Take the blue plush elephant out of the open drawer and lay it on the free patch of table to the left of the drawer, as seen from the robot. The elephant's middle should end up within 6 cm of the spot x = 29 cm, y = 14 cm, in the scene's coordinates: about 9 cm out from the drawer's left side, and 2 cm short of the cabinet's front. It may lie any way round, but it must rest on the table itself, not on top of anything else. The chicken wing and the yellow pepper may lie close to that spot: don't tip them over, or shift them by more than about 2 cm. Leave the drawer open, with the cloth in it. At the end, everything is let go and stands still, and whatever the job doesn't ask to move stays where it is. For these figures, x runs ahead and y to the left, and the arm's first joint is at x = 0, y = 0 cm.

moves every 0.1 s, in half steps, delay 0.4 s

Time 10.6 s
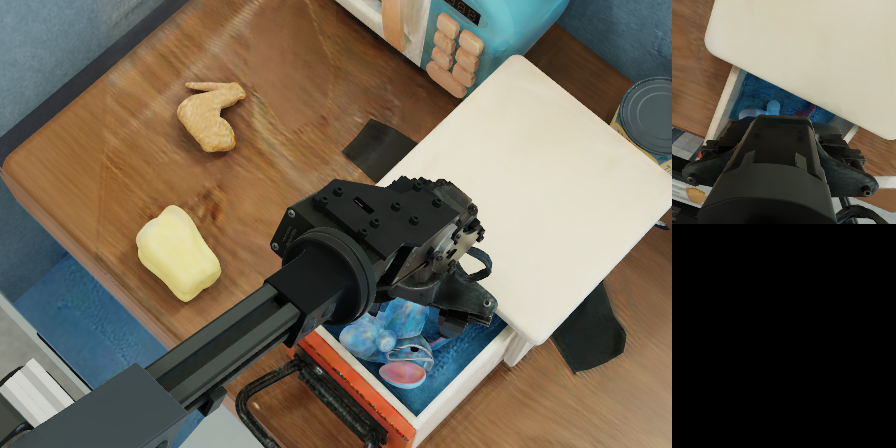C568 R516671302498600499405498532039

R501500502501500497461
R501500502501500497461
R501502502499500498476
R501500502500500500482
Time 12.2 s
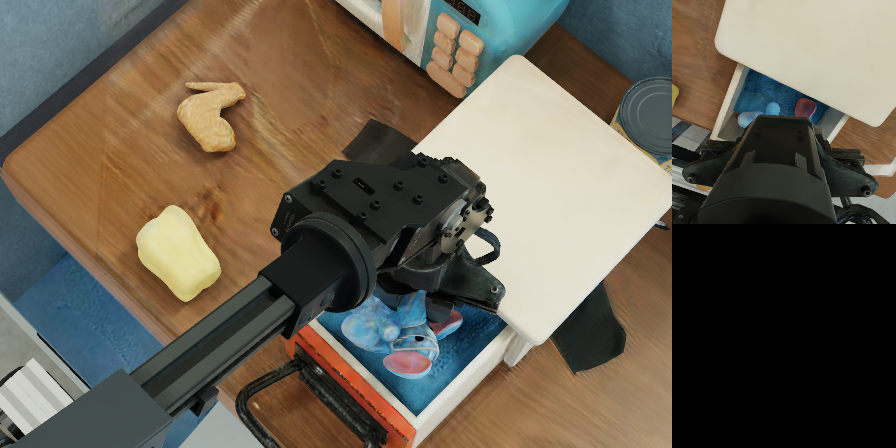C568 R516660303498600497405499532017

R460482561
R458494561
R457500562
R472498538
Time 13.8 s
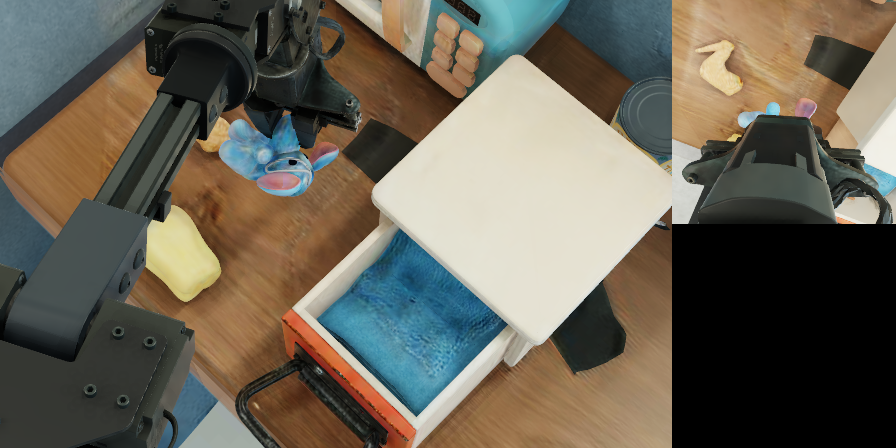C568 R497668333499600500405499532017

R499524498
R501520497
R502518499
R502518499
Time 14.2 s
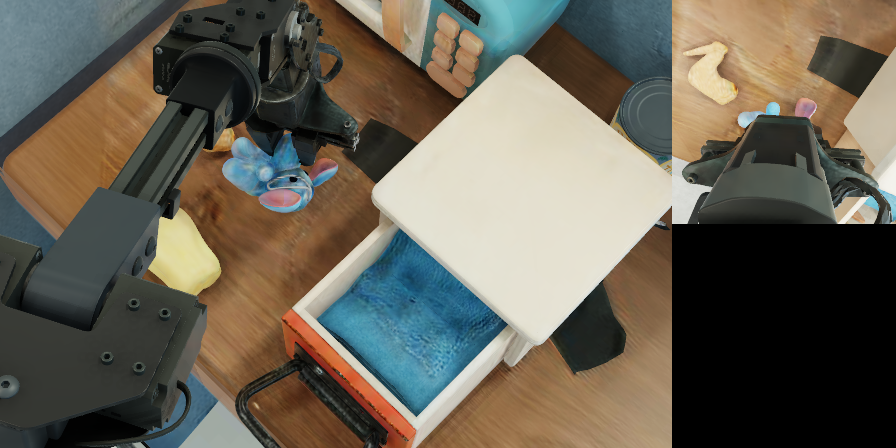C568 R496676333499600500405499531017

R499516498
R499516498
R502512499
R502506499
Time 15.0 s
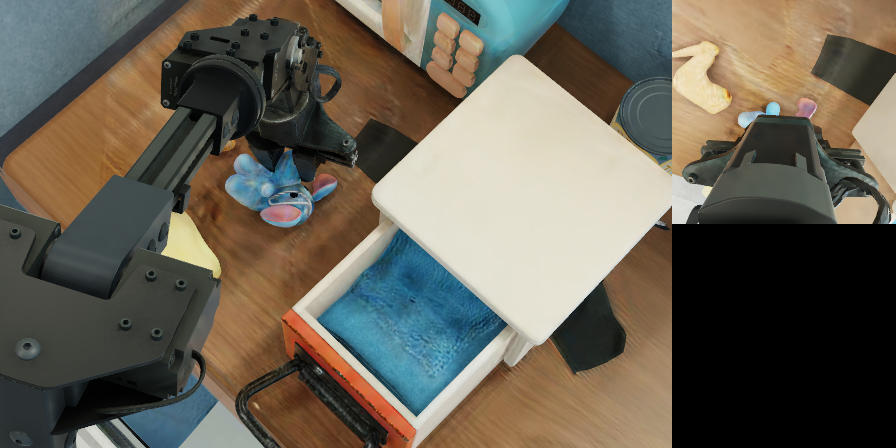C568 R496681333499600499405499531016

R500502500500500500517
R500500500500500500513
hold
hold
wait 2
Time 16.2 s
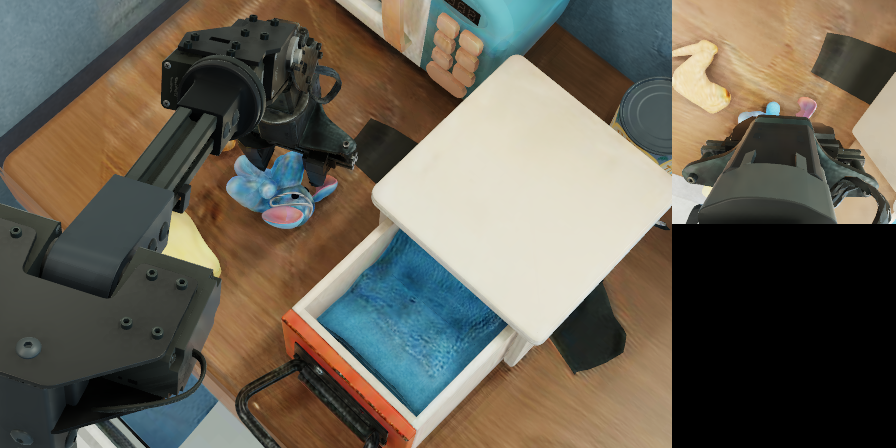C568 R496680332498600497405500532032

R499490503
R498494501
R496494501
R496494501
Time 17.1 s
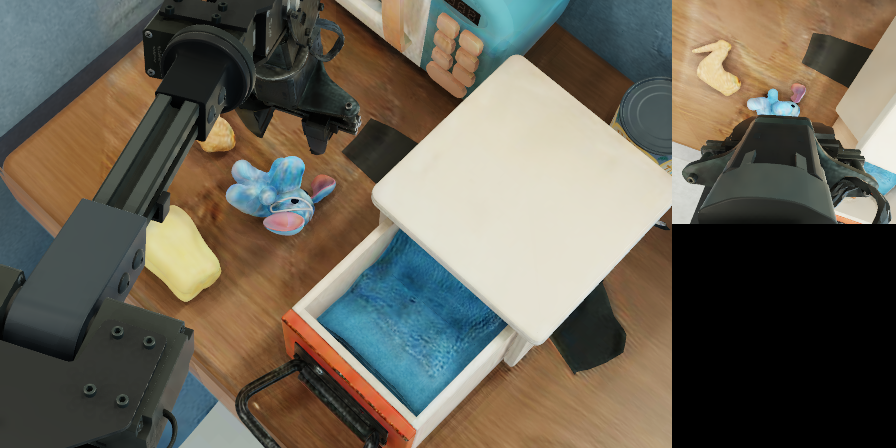C568 R497667332500600498406500533032

hold
hold
hold
hold
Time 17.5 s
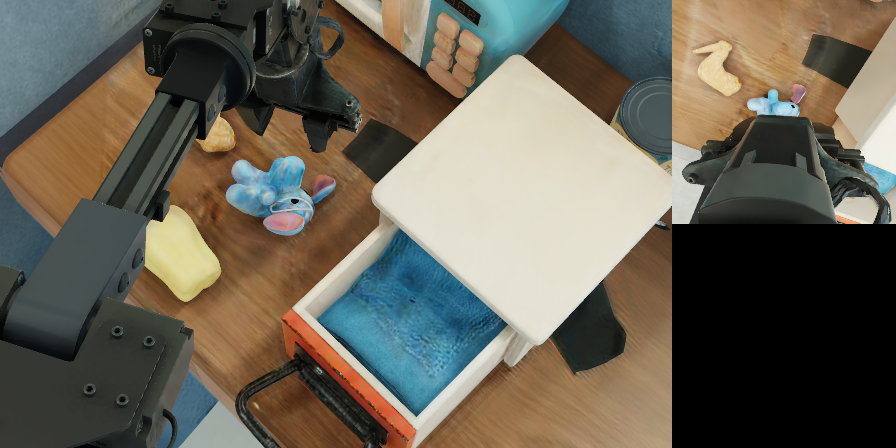C568 R497667333500600498405500533032

hold
hold
hold
hold
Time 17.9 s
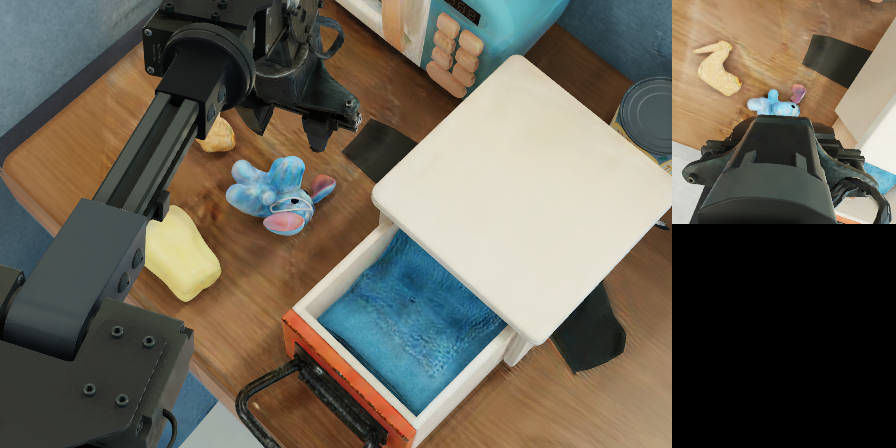C568 R497667333500600498405500533032

hold
hold
hold
hold
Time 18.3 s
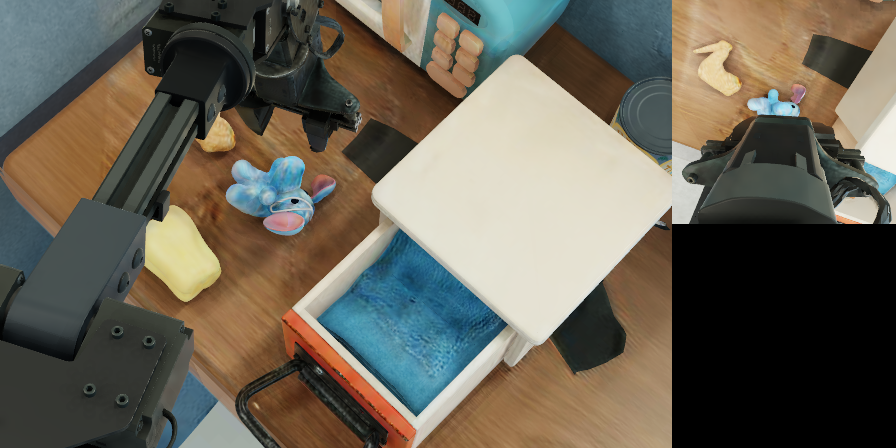C568 R497667333500600498405500532032

done
